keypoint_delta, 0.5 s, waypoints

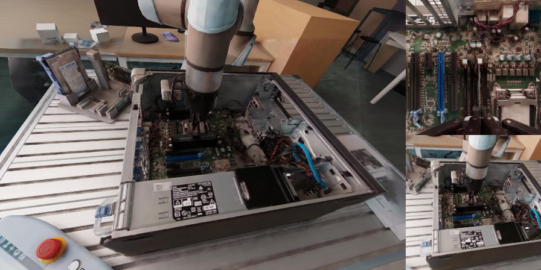R 24 353 311, 0 100 0, -18 0 98, 2. Camera 410, 10 75 66, 99 -13 0

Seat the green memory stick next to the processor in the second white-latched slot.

R501504501498501504500501495
